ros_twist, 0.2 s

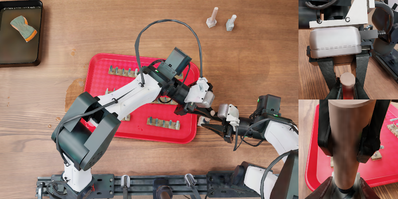R 187 -152 83, 29 87 -39, 94 -34 -6, 28. L 198 -144 148, -49 -80 -34, -87 48 11, 13. Camera 20 34 891, 29 -1 -96, -3 -100 0

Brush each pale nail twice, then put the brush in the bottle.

right_twist: {linear: {x: 0.000, y: 0.000, z: 0.000}, angular: {x: 0.00, y: 0.00, z: 0.00}}
right_gripper: {position: 0.000}
left_twist: {linear: {x: -0.001, y: 0.000, z: -0.006}, angular: {x: 0.02, y: 0.02, z: -0.01}}
left_gripper: {position: 0.000}
